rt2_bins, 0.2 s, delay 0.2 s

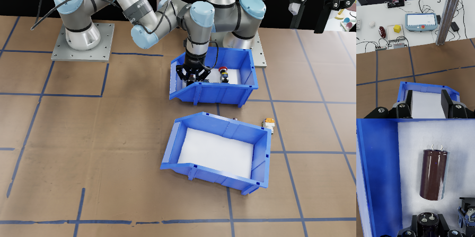R 278 122 56, 13 0 -99, 2 100 0, 29. L 539 255 559, 63 -13 -76, -18 -98 2, 41. Camera 872 10 805, -50 7 -87, 1 100 7

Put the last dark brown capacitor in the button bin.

0 128 128 128 128 128 128 137 128 128 128 128 128 128 137
